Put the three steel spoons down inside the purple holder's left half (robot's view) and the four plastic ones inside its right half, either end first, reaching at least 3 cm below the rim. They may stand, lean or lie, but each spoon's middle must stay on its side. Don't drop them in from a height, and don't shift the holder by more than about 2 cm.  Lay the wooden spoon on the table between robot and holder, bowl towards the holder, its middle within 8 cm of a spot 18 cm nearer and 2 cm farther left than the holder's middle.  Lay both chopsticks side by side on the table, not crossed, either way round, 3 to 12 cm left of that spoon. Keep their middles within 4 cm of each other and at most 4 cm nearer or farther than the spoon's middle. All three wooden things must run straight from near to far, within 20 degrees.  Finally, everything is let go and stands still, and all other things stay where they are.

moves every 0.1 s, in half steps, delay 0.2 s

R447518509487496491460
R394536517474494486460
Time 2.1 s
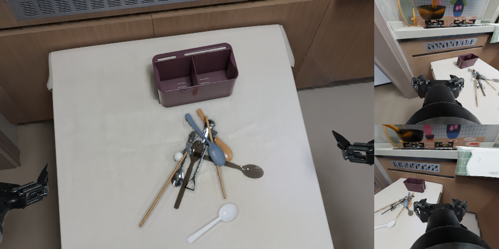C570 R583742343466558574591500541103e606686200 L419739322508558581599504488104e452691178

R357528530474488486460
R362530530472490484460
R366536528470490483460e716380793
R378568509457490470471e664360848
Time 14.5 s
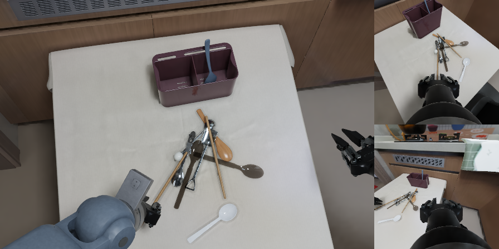C570 R577748337467564570590501543022e653632254 L481783309518593532586500449024e403673233

L499508509
L500510504
L508512503
L506510502e498488532
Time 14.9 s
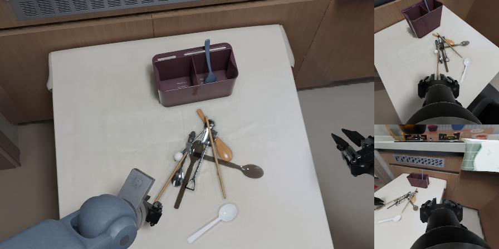C570 R577748337467564570590501543022e653632254 L481785310518593532586501449024e403671238

L506510502e497484538
L499510509
L501510506
L508512503
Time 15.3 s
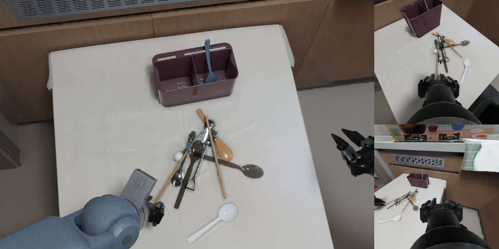C570 R577748337467564570590501543022e653632254 L482787311518593532586501449024e403670242

L507512504e504494527
L505510503e502488530
L500504504
hold
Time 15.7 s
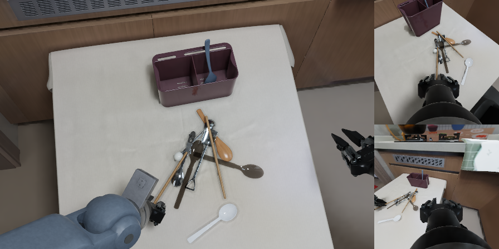C570 R577748337467564570590501543022e653632254 L482789311519593532586500449024e404670245

L506500499
L504500500
L504500500
hold
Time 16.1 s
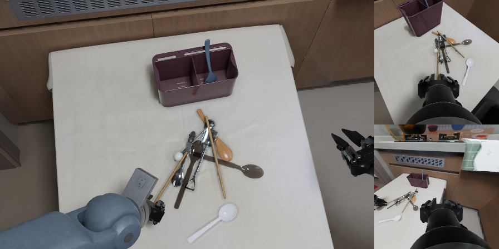C570 R577748337467564570590501543022e653632254 L482789311518593532586501449024e404669246

L503500499500502500477
L503500499500502500477
L500500500500502500487
hold
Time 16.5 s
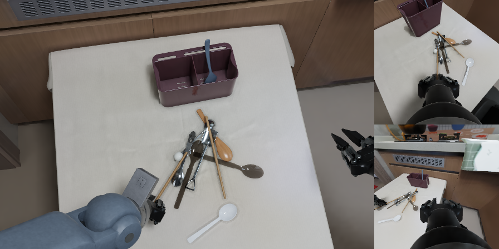C570 R577748337467564570590501543022e653632254 L483789311519593532586501449010e404669246

hold
hold
L498474499
L500450500
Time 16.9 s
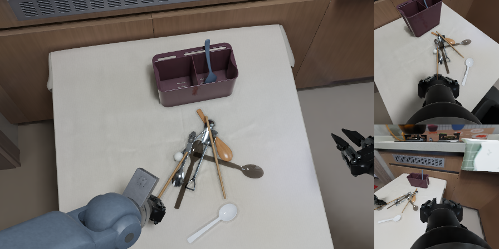C570 R577748337467564570590501543022e653632254 L483789311519593532586500448005e403668246

L504434505
L508432505
L505458503e485474512
L505482503e493482515
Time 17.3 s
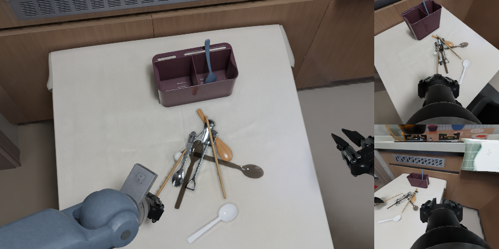C570 R577748337467564570590501543022e653632254 L482779311518593531586501448005e401665246

hold
hold
hold
hold
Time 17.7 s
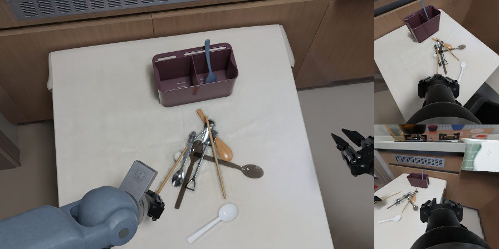C570 R577748337467564570590501543022e653632254 L483777311519593532585500448005e400663247

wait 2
L492496521497476501497
L484494540496454502497
L489494550497446501497
L487502546496446500497e535530520
L484510547494446501497e539528525
L481512552494448501497
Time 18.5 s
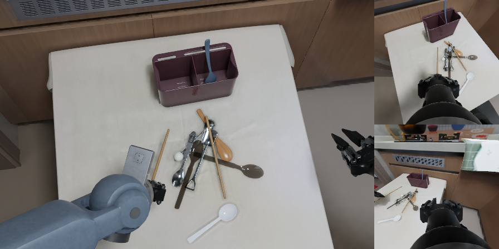C570 R577748337467564570590501543022e653632254 L480776319506594533598500483005e405669248

L486534541496458500497
L486556526497470501497
L490558508497484501497
L494548501
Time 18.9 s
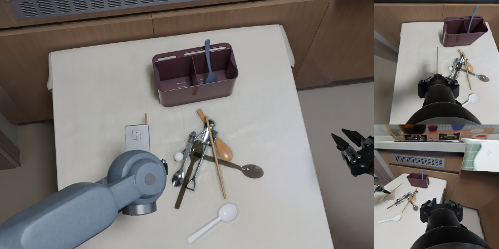C570 R577748337467564570590501543022e653632254 L477780328497595531599500510005e412674252

L496534500
L500526496
L501514498
L501506498
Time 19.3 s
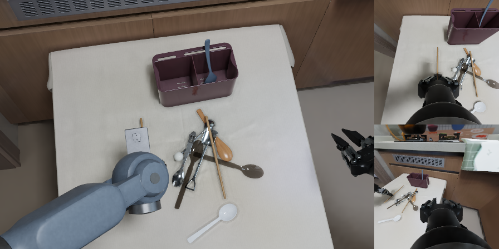C570 R577748337467564570590501543022e653632254 L476789328495595530599500515005e416678252

L504504498
L504502498
L504502498
L504502498
L504502498
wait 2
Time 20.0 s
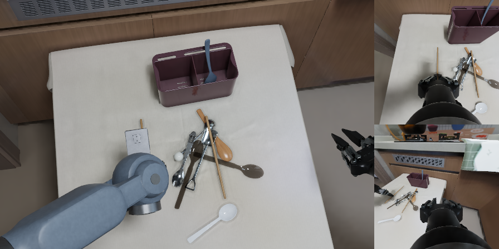C570 R577748337467564570590501543022e653632254 L476789328495595530599500515005e417678252

hold
hold
L500500500500500500519
L500500500500500500519
L500500500500500500515
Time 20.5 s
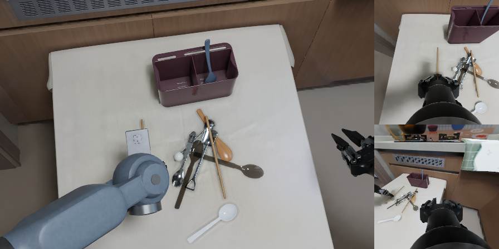C570 R577748337467564570590501543022e653632254 L476789328495595530599500515006e417678252

hold
hold
hold
hold
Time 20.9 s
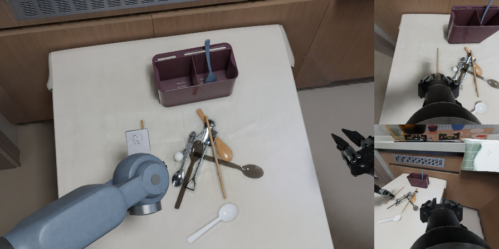C570 R577748337467564570590501543022e653632254 L476789328495595530599500515022e417678253

L517456499496500500500
L536410499491498499500
L591426511486498496500
L632472506478496493500
L643502496471496493500
L617508503473494497500
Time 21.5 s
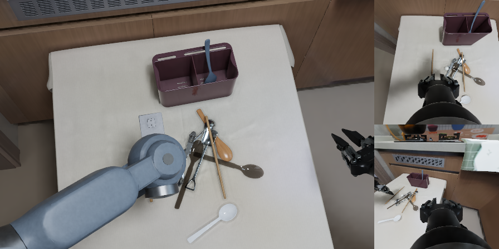C570 R577748337467564570590501543022e653632254 L489779327496598520599500517022e422678258

L598516506478492500500
L594522501481494500500
L546516503490496501500e553492532
L503506507e510488518
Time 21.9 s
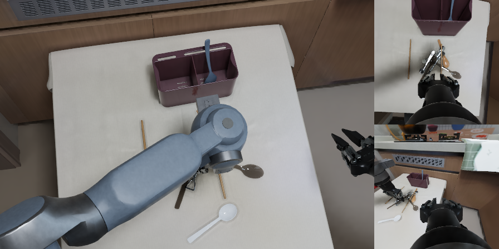C570 R577748337467564570590501543022e653632254 L518781325500600501598500520022e445683269

L481504507
L494500501
hold
hold
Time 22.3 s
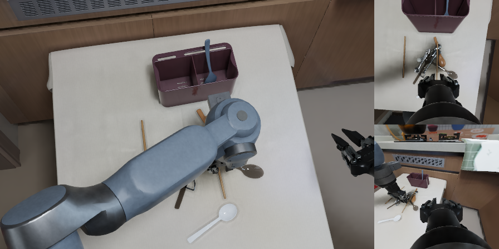C570 R577748337467564570590501543022e653632254 L519782326499600500598501521022e450682272

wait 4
L498506503
L494510506498502499500
L494512506e497482519
L498512503e497480524
L494514506
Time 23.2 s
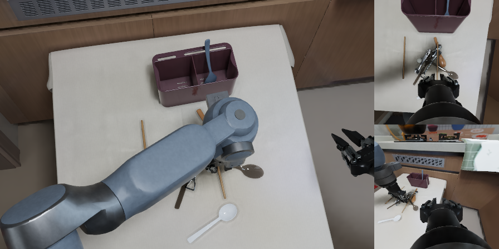C570 R577748337467564570590501543022e653632254 L518784326500600499598500521022e450681273

L496514502
L502514501
L504514498e505492510
L502514497e503490514
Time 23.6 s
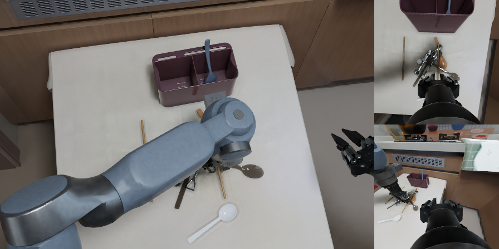C570 R577748337467564570590501543022e653632254 L517786327500600499598500521022e450679275

L498514503
L501514503
L503514499
L502508497
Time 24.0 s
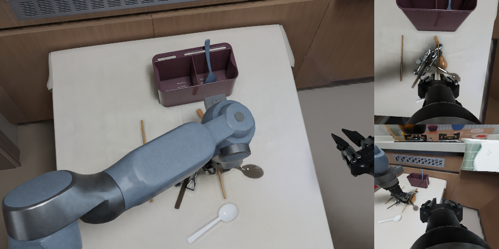C570 R577748337467564570590501543022e653632254 L517788327500600499598500521022e450678277

L502504497
L502502497
L502502497
L502502497
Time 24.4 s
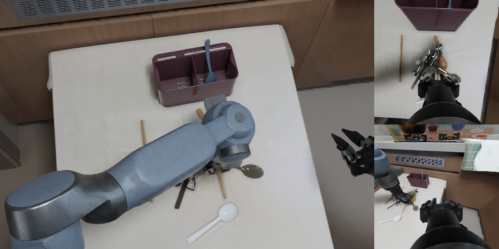C570 R577748337467564570590501543022e653632254 L518790327500600499598500521022e451678277

L504502498
hold
L503502499500500500478
L501502498500500500478
L500500500500500500487
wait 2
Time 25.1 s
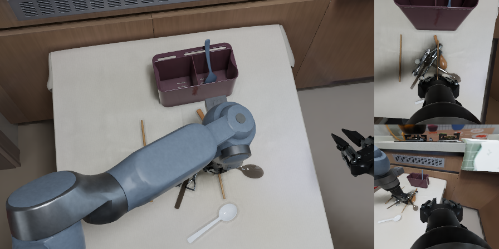C570 R577748337467564570590501543022e653632254 L518790327500600499598500520005e451678277

hold
L500474500
L500450500
L503434507
L503432507
L502458504
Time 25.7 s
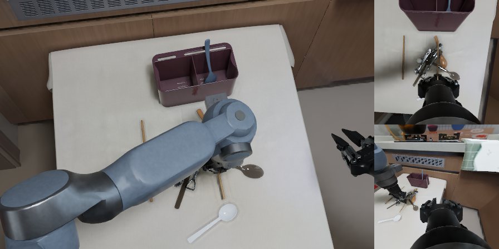C570 R577748337467564570590501543022e653632254 L517784326499600498598501520005e449677277

L502484504e494488510
Le497492508
L497498505
L498498503
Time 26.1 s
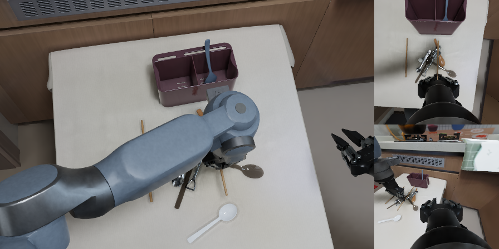C570 R577748337467564570590501543022e653632254 L518777326500600499598500520005e446675278

hold
hold
hold
hold
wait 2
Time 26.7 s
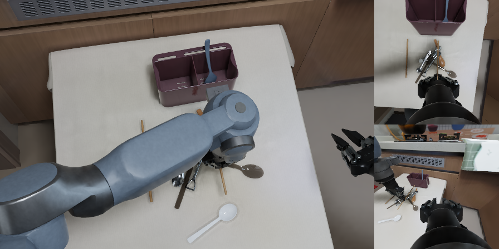C570 R577748337467564570590501543022e653632254 L518777327500600499598500520005e443674278

L441498500496502500496
L384494499491506499496
L346502506493506500496
L365506504492508497496
L401528498494506498496
L422548503496502500496e475480503
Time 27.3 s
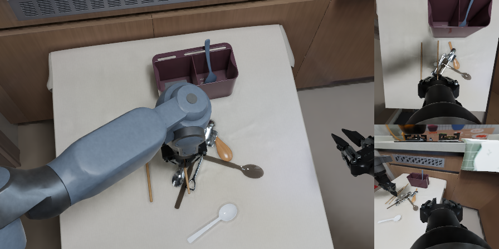C570 R577748337467564570590501543022e653632254 L492778326501600493599500515005e431670276

L467554493e501486513
L477548499
L499534502
L502526497
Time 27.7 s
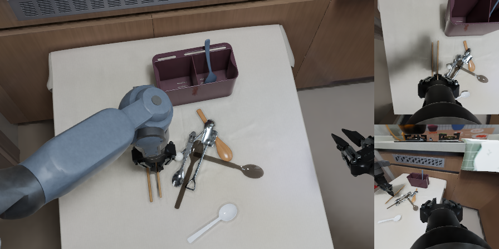C570 R577748337467564570590501543022e653632254 L482786327501600491599500514005e426667275

L499516494e507492512
L500508496e502488511
hold
hold
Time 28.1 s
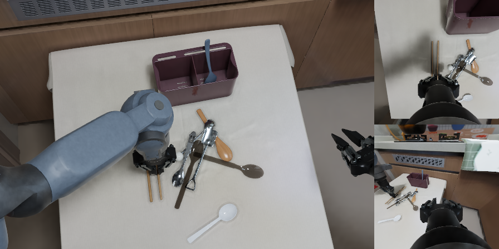C570 R577748337467564570590501543023e653632254 L482790326501600491599500514005e428668276

hold
hold
R475512484486520503526 L501500498500500500518
R449524468472540506526 L500500500500500500518
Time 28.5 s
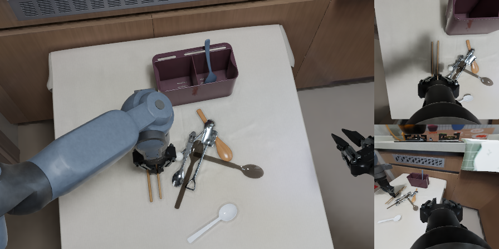C570 R577748337467564570590501543023e652634255 L482790327501600491599501514005e428667277

R414522457468542513518 L494450498504502500515
R418522457469542511505 L486398496509504501505e430442498
R424524459469544511500 L460396496530510498500e391432463
R423524460469544511500 L443422489546516499500
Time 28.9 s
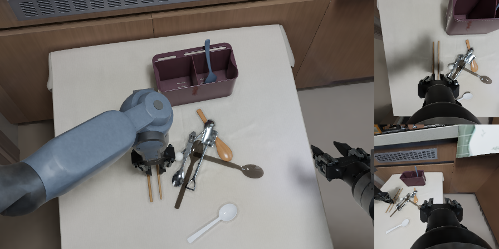C570 R569753331483575563598510515047e649642258 L481784326500600492599501514021e423664275

R428524464470544509500 L429442459546518499500
R428524464469546511500e435590513 L444440462545520496500
R432526466469546511500e430588510 L440442464545518496500
R436530463469546508500 L434444465547516497500
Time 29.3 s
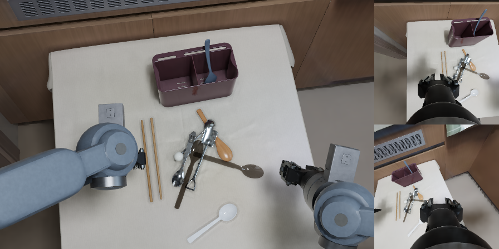C570 R553760322497589545596516475048e636661265 L464767326501596529600498503022e399651258

R436538463469546508500 L434444465547516497500e439450373
R431544463469548508500 L430446465547514497500e451448376
R432556461470546507500 L428448468547514497500
R430566460471542508500 L423450468546514499500
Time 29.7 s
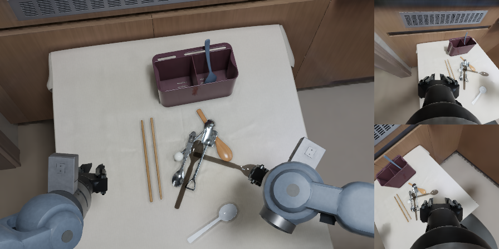C570 R539767313503597523580512441048e620676267 L449754322507578562600498491022e385640236

R437572457472540506500 L451476476523508501500
R439574458472540506500 L479502484
R467546474482524503500 L504498500
R499518494494508498500e490502505 L503496502
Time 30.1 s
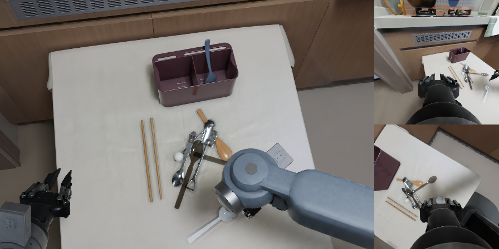C570 R525778305501600505562504422048e607686266 L439748318512565575599500484022e381633223

R508502503
R502498504
hold
hold
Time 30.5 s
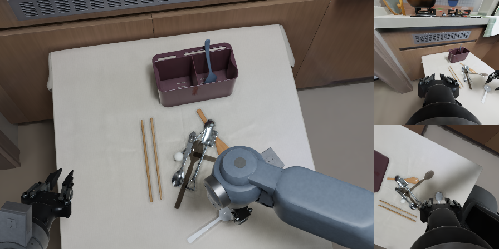C570 R523782303500600500557500418048e602688266 L439748318512565575599500484022e381633223

hold
R503504502
R508510503502498501500
R508512503
R507514497
R501514498500498500500
R501512498e500496512
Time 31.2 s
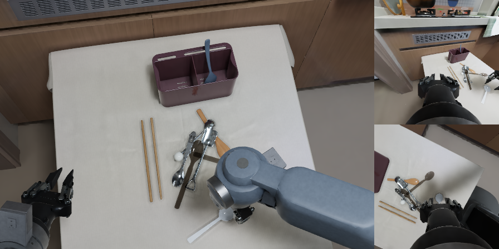C570 R524784304500600501557501418048e603688266 L440748318512565575599500484022e381633223

R500512496e500496512
R503514502
R502512501
R499514497
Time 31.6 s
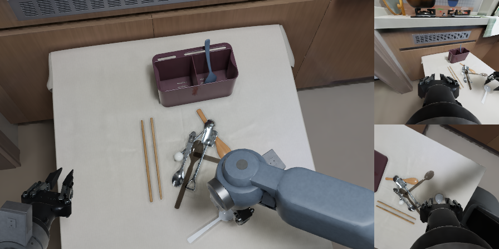C570 R524786304500600501558501418048e603687267 L440748318512565575599500484022e381633223

R498514496
R499514494
R498514496
R498516496
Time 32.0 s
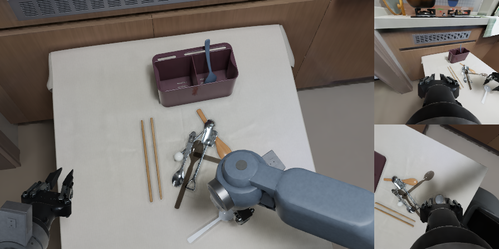C570 R524789304500600501558501418048e602688266 L440748318512565575599500484022e381633223

R500514496
R500508496
R499504494
R500500500
